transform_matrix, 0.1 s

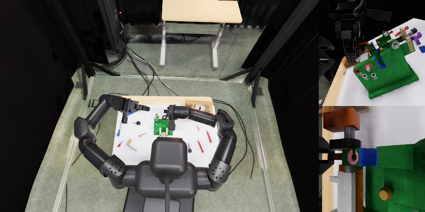R 515 -45 90, 47 1 -88, -1 100 1, 9. L 482 128 185, 5 -89 -45, 44 43 -79, 15. Camera -88 36 1337, 46 1 -89, 3 -100 1
right matrix: -0.885 -0.006 0.466 0.515 0.000 1.000 0.013 -0.045 -0.466 0.011 -0.884 0.090; gripper: 0.009
left matrix: -0.896 0.442 0.050 0.482 0.161 0.428 -0.889 0.128 -0.414 -0.788 -0.455 0.185; gripper: 0.015

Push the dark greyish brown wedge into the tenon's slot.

right matrix: -0.886 -0.004 0.463 0.514 0.000 1.000 0.010 -0.041 -0.464 0.009 -0.886 0.088; gripper: 0.000
left matrix: -0.896 0.442 0.050 0.482 0.161 0.428 -0.889 0.128 -0.414 -0.789 -0.454 0.185; gripper: 0.014
